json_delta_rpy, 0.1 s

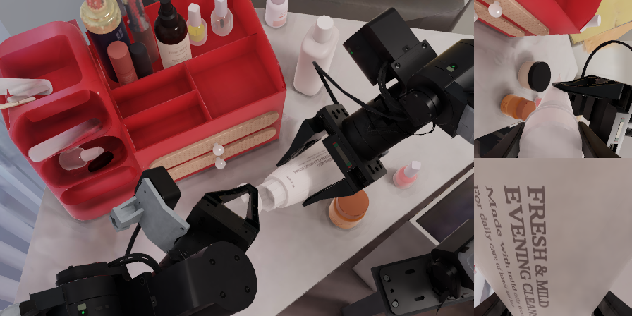R 148 -102 183, -16 77 -62, -94 -31 -15, 55. L 120 -18 231, 61 -58 -54, 30 -47 83, 37. Camera -39 24 829, 34 -8 -94, -23 -97 0

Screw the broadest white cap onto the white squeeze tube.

{"right": {"position": {"x": 0.0, "y": -1.0, "z": -0.5}, "grip": 0.14}, "left": {"position": {"x": 0.3, "y": -3.1, "z": -1.9}, "rotation": {"roll": -0.2, "pitch": 0.5, "yaw": 0.0}, "grip": 0.00}}
